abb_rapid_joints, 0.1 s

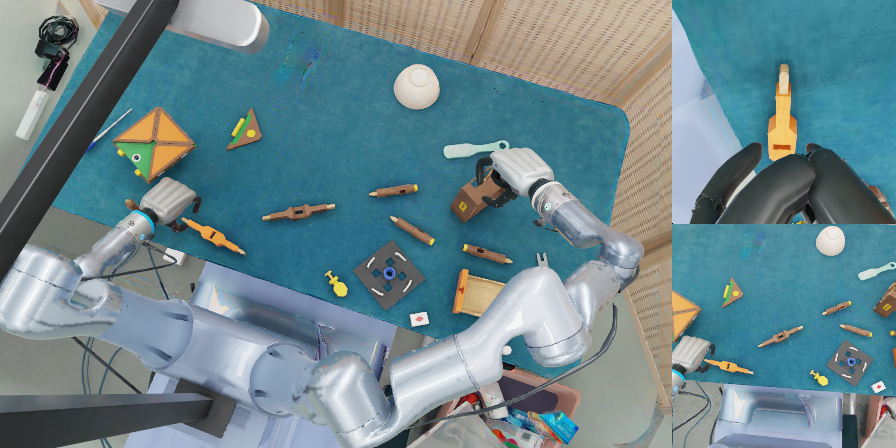R joints 54 -49 -10 -53 -131 61 82, 445 -332 273, -34 53 -78, 85 53 -1, 24, tips -20 91 116, -41 110 144, -39 76 93, -50 75 74, -64 75 60. L joints -2 -82 -11 -118 59 58 69, 248 244 62, -7 -37 -92, 99 -14 -2, 31, tips 12 93 122, 34 116 149, 30 72 85, 43 79 70, 57 75 56. Camera 7 -193 1224, 28 10 -95, 34 -94 0
T_ROB_R: MoveAbsJ [53.8,-48.9,-9.5,-53.0,-130.8,61.3,82.2], vmax, fine, tool0;
T_ROB_R: g_MoveTo 24.0;
T_ROB_R: Set_thumb [-20.4,90.8,115.8];
T_ROB_R: Set_index [-40.8,110.3,144.2];
T_ROB_R: Set_middle [-39.0,75.8,92.5];
T_ROB_R: Set_ring [-50.4,75.3,73.7];
T_ROB_R: Set_little [-64.1,74.9,59.6];
T_ROB_L: MoveAbsJ [-2.5,-82.5,-11.4,-118.2,58.6,57.6,69.5], vmax, fine, tool0;
T_ROB_L: g_MoveTo 31.2;
T_ROB_L: Set_thumb [11.5,93.4,122.0];
T_ROB_L: Set_index [34.0,116.5,148.9];
T_ROB_L: Set_middle [29.7,71.6,85.2];
T_ROB_L: Set_ring [42.5,78.5,69.8];
T_ROB_L: Set_little [56.5,74.9,56.3];

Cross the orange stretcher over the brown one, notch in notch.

T_ROB_R: MoveAbsJ [53.8,-49.1,-10.2,-49.9,-131.7,63.6,84.3], vmax, fine, tool0;
T_ROB_R: g_MoveTo 29.1;
T_ROB_R: Set_thumb [-20.1,91.1,114.9];
T_ROB_R: Set_index [-40.8,110.1,144.2];
T_ROB_L: MoveAbsJ [-1.6,-84.9,-10.5,-116.0,60.8,58.4,69.9], vmax, fine, tool0;
T_ROB_L: g_MoveTo 30.8;
T_ROB_L: Set_thumb [11.5,93.5,121.8];
